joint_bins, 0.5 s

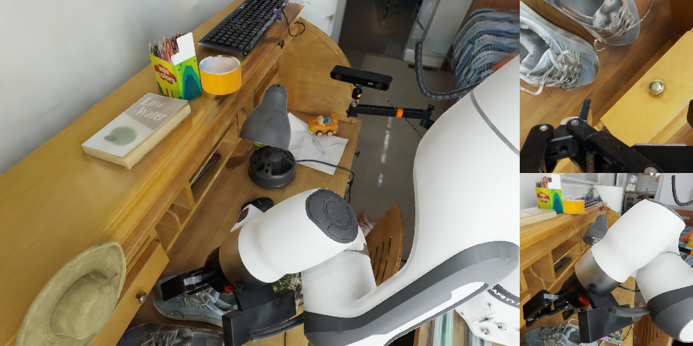R joints 59 17 -27 -140 8 195 64, 551 314 239, 59 24 -77, 41 73 54, 88. Camera 341 440 776, 30 -61 -74, -90 -44 0

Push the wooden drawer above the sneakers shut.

129 128 128 128 129 128 128 255
